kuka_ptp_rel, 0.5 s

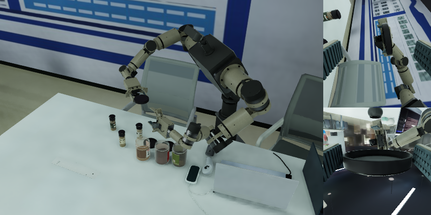R joints 19 97 126 21 49 70 60, 511 53 287, -6 99 -15, -100 -6 1, 74. L joints -1 91 54 71 115 111 -18, 504 210 280, 26 -97 -2, -18 -7 98, 76. Camera 927 1531 1276, -29 -77 -56, -94 35 0

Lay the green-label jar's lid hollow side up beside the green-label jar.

R: GRIP(34.9)
L: PTP_REL {A1 -4.79, A2 6.50, A3 -3.06, A4 -6.02, A5 6.62, A6 1.35, A7 -5.54}
